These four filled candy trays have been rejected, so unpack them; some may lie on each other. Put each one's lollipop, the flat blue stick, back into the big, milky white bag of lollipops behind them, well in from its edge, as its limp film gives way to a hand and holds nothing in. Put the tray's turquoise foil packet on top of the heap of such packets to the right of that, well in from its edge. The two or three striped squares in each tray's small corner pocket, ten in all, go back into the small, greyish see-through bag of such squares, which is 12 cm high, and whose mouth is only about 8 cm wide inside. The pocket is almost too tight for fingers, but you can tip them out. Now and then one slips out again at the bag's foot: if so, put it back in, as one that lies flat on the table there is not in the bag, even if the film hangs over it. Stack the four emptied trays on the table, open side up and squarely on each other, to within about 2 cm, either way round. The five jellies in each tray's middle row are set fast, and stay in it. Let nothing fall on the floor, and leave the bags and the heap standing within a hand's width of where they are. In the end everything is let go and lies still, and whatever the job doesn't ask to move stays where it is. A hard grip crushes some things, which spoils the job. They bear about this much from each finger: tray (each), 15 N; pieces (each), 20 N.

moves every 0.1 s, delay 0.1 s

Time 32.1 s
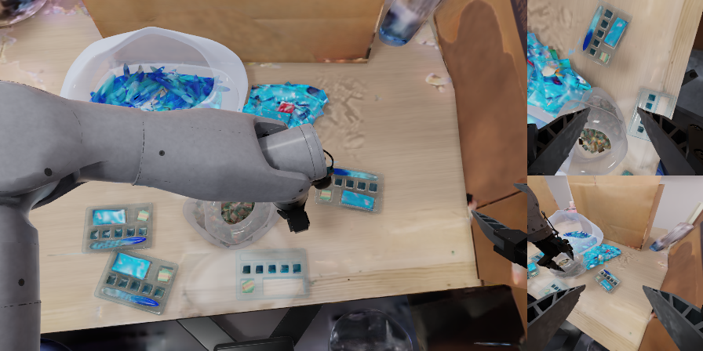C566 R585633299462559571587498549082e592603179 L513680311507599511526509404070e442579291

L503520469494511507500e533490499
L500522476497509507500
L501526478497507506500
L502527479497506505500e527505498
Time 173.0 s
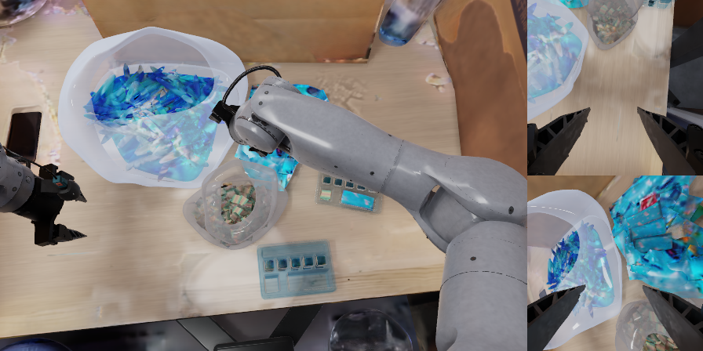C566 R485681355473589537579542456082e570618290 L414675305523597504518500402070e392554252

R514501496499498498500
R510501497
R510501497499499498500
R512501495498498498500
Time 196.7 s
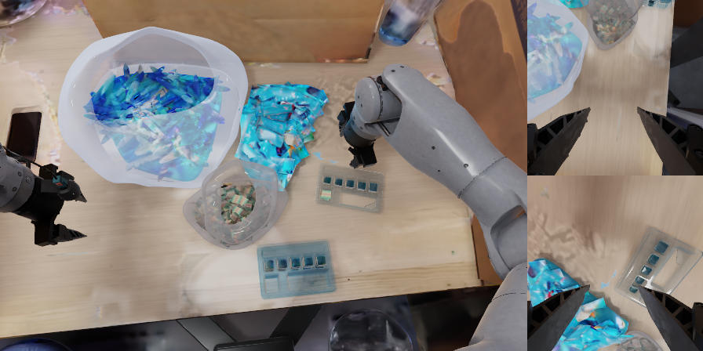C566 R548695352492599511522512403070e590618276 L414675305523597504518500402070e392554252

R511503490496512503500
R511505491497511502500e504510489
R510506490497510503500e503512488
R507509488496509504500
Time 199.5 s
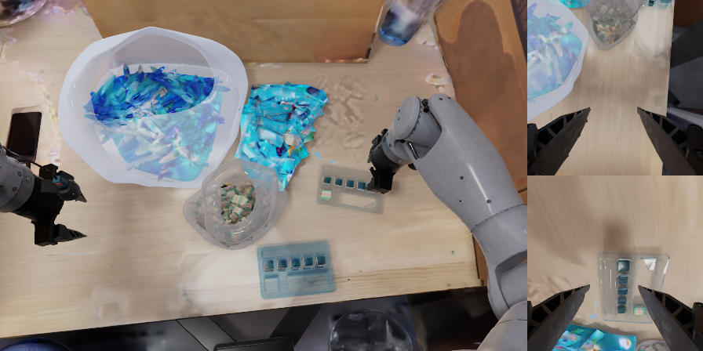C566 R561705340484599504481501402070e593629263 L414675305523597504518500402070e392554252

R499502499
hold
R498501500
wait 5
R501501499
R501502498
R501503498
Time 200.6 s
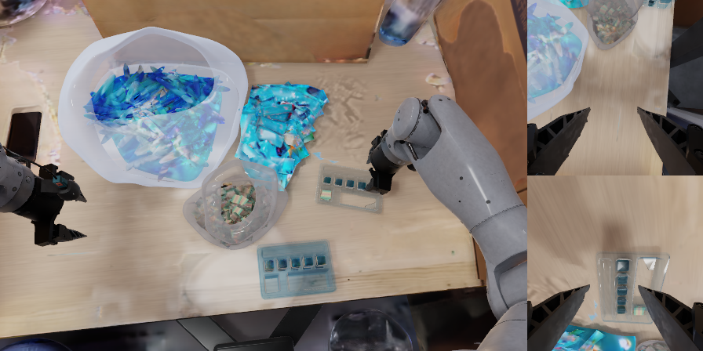C566 R561706340483599504480500402070e592629263 L414675305523597504518500402070e392554252

R502503498
R502502499
R502501499
R502502499
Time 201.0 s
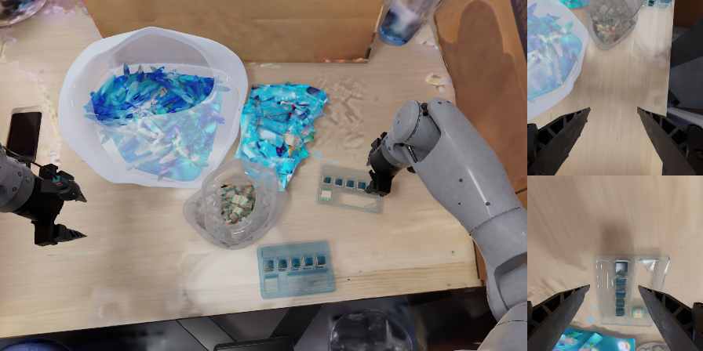C566 R561707339483599504480500402070e592630262 L414675305523597504518500402070e392554252

R502502499
R503502498
R503503498
R503503498e498505497
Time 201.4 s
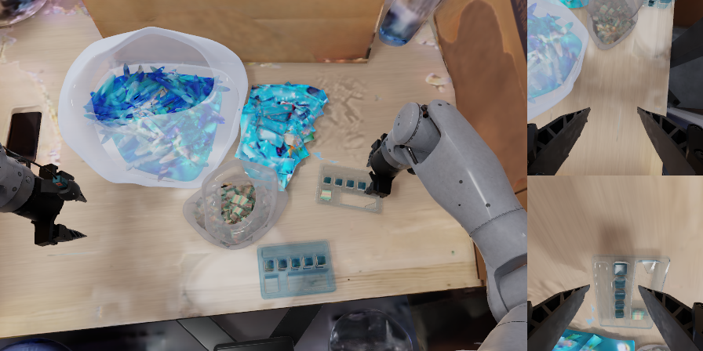C566 R561708339483599504480500402070e592630262 L414675305523597504518500402070e392554252

R502501499e497505497
R499503498
R499504499
R500504499
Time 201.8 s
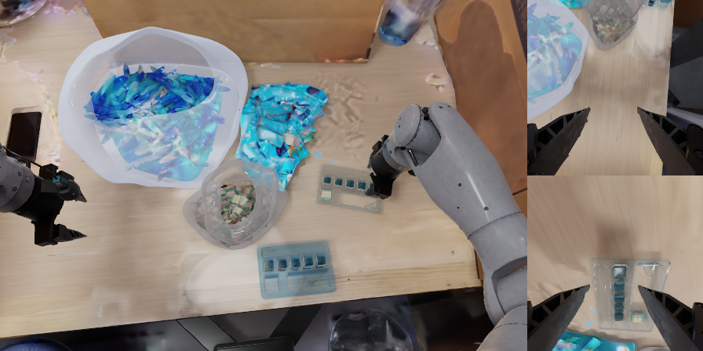C566 R562708338483599504480500402070e592631261 L414675305523597504518500402070e392554252

R501503500
R501502500
R500502500
R500502500
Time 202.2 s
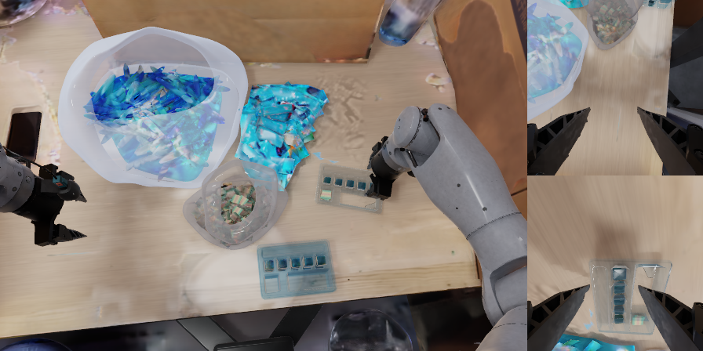C566 R562709338483599504480500402070e592632261 L414675305523597504518500402070e392554252

R501502499
R501503499
R501502500500500500495
R500501500500500500495
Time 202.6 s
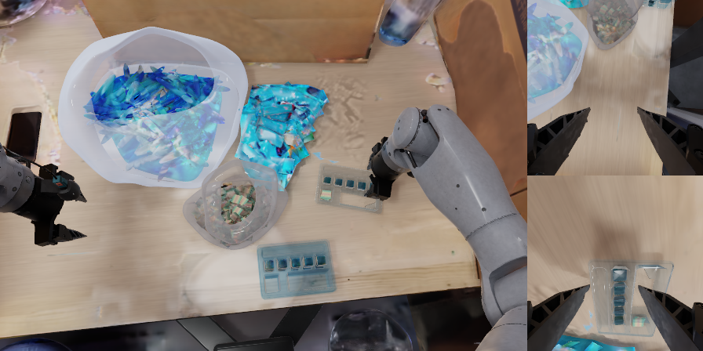C566 R562710338483599504480500402068e591632261 L414675305523597504518500402070e392554252

R500500500500500500492
R500500500500500500492
R500500500500500500492
R500500500500500500492
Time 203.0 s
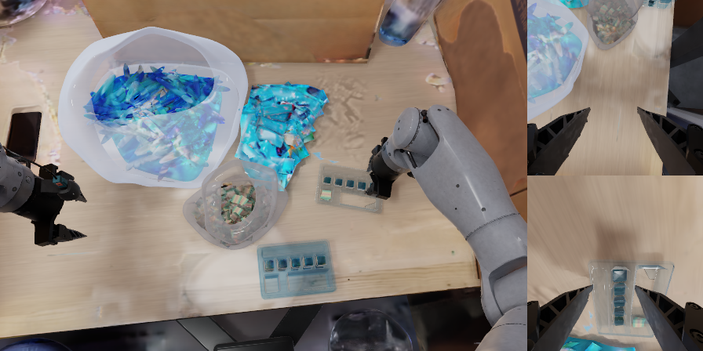C566 R562710338483599504480500402058e591632261 L414675305523597504518500402070e392554252

R500500500500500500492
R500500500500500500492
R500500500500500500495
R500500500500500500495
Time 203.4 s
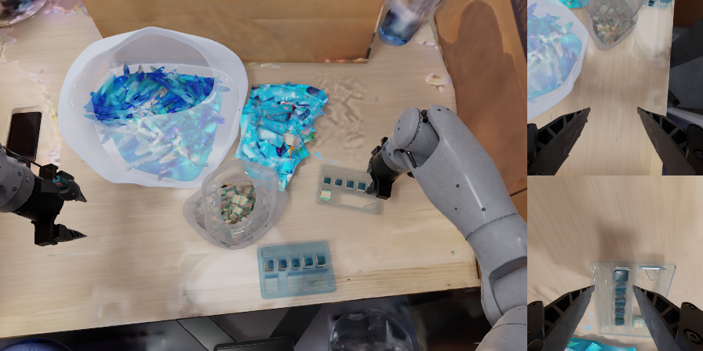C566 R562710338483599504480500402053e591632261 L414675305523597504518500402070e392554252

R500500500500500500506
hold
hold
hold
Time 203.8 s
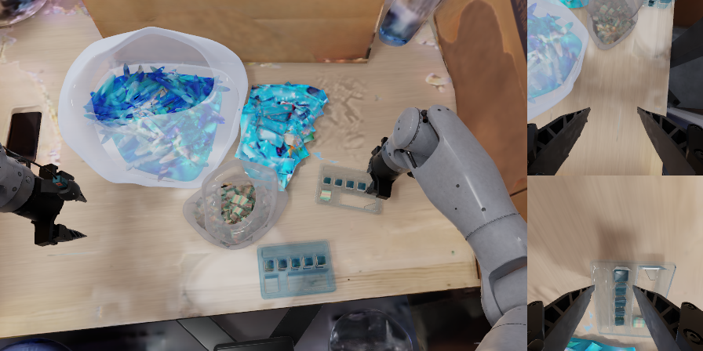C566 R562710338483598504480500402053e591632261 L414675305523597504518500402070e392554252

R500494500
R500487500
R497480504501495498500
R493476508501491496500
R487476512502487494500
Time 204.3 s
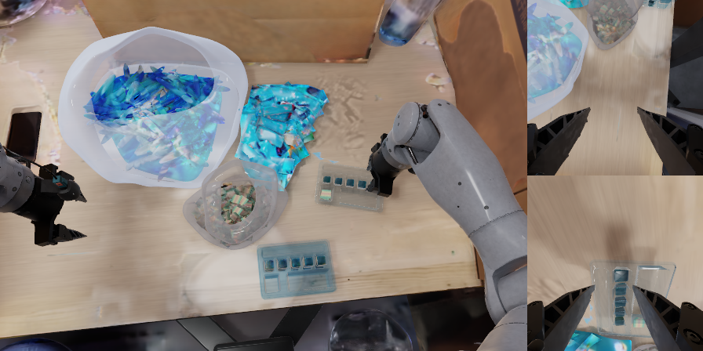C566 R561705338485599503484500401053e592630262 L414675305523597504518500402070e392554252

R484477515503484493500
R481478515503482493500e495484522
R481478516503482493500e496481523
R485476517504483492500
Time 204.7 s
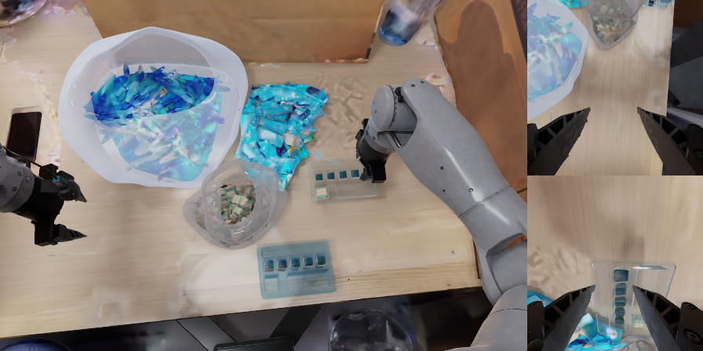C566 R555698343494600502508503400053e590626270 L414675305523597504518500402070e392554252

R484476517504483492500
R481478515503483493500
R480479515503483493500e491479521
R481479515503483493500e492475522
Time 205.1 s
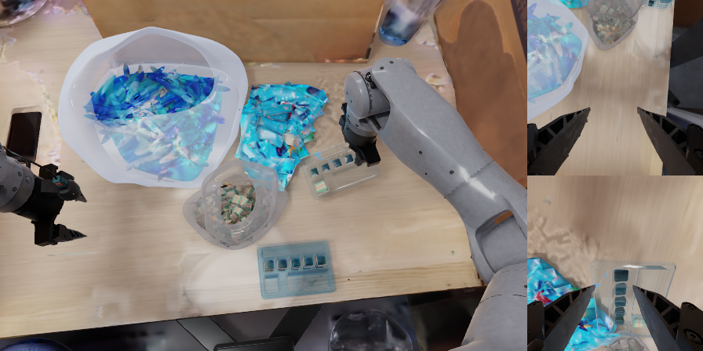C566 R548690349505600506533504406053e586621277 L414675305523597504518500402070e392554252

R485476517504483492500
R483476515504483492500
R480479512504483492500
R477479509505483493500e492478515
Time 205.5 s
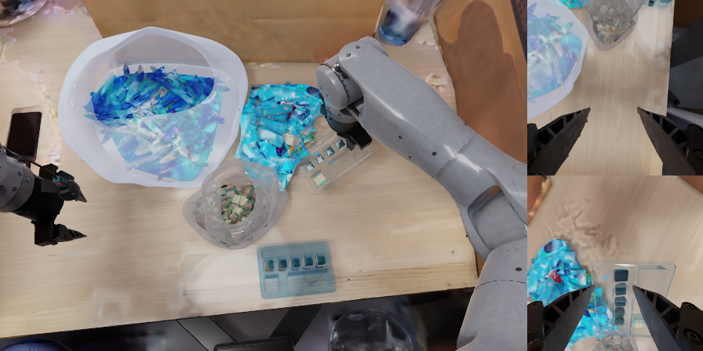C566 R542681354514598513556503417053e582614284 L414675305523597504518500402070e392554252

R475480506506483494500e494474513
R476477505508483493500
R474479502509484494500
R478486498507488496500
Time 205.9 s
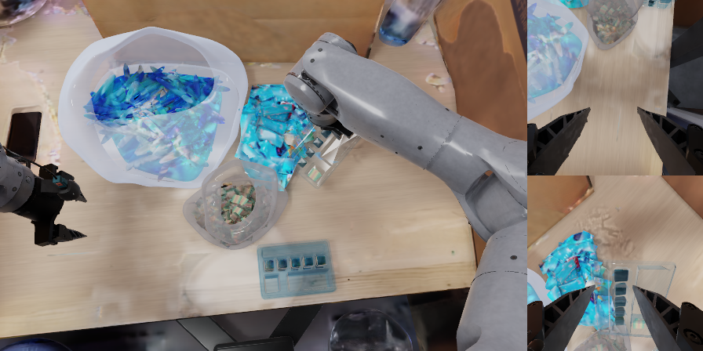C566 R532674356519595525574503433053e580607289 L414675305523597504518500402070e392554252

R484490497505491497500e498480506
R487492497504493497500e499476507
R490488501505493497500
R489490500504494498500
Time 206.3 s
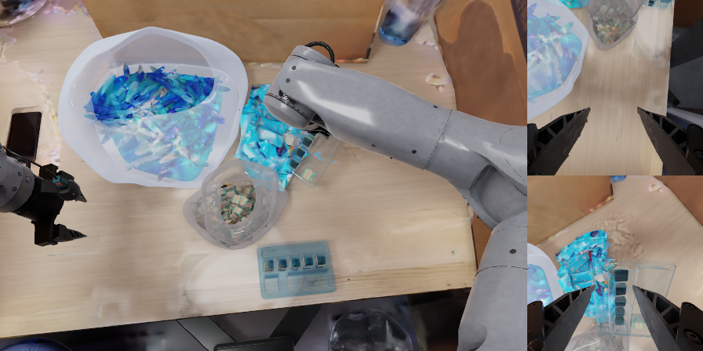C566 R525670355519592534582504443053e578601291 L414675305523597504518500402070e392554252

R489492498504494498500
R488493497505494498500e497482504
R487493497504494498500e496478505
R488489500505493497500
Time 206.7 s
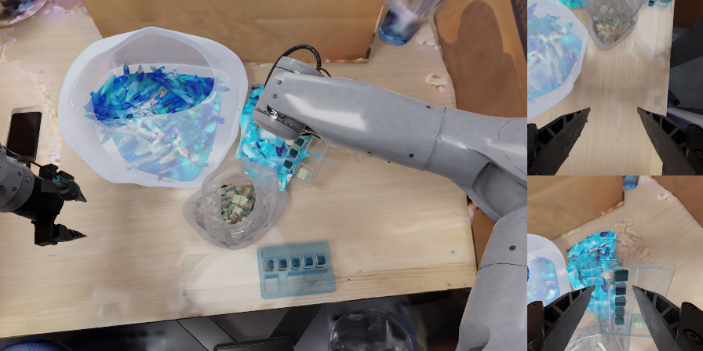C566 R520668354519589541587505451053e577598292 L414675305523597504518500402070e392554252

R489490500505494498500
R489493498504494498500
R488493498504493498500e494483504
R487492497504493498500e493479504
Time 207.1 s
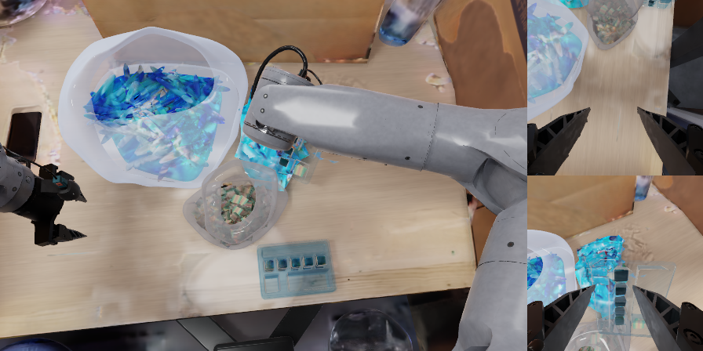C566 R515665354517586548591504459054e576594293 L414675305523597504518500402070e392554252

R488489499505493497500
R488491499505494498500
R488493497504494498500
R488493496504493498500e493484502
